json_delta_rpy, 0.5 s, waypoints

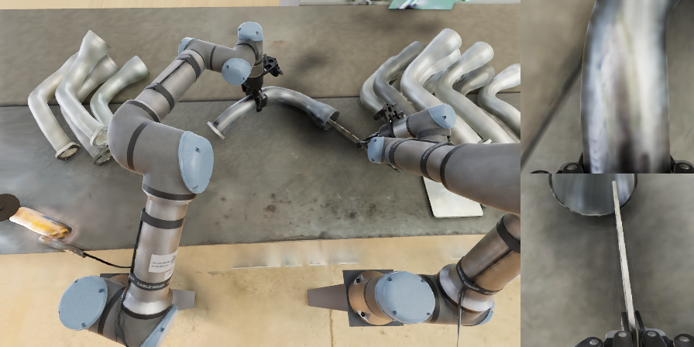R 531 -424 37, 20 46 -87, 60 -76 -26, 6. L 699 -25 56, -11 -4 -99, -81 -57 11, 58. Camera 1 -22 970, 40 -2 -91, -2 -100 2

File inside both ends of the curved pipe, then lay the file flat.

{"right": {"position": {"x": -30.3, "y": 33.2, "z": -6.1}, "rotation": {"roll": 0.8, "pitch": 1.0, "yaw": -0.3}, "grip": 0.00}, "left": {"position": {"x": 0.1, "y": -0.1, "z": -0.3}, "rotation": {"roll": 0.6, "pitch": 0.2, "yaw": -0.1}, "grip": 0.20}}
